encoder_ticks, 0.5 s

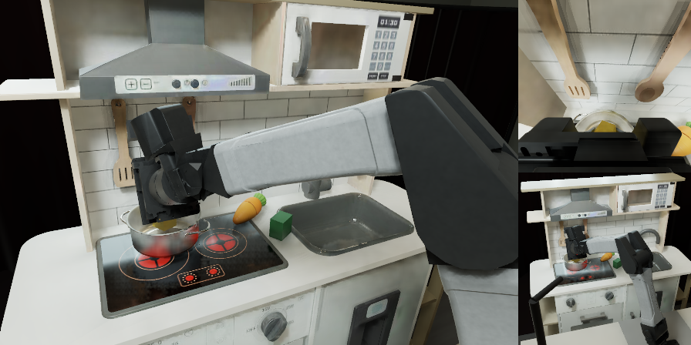R joints 29 113 89 -7 23 13, 511 215 47, 88 4 -47, 4 -100 1, 35. Camera -23 300 355, 82 -41 -39, -43 -90 5
2375,3332,3061,1972,2311,2192,35

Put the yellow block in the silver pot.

2362,3371,3130,1897,2312,2226,0
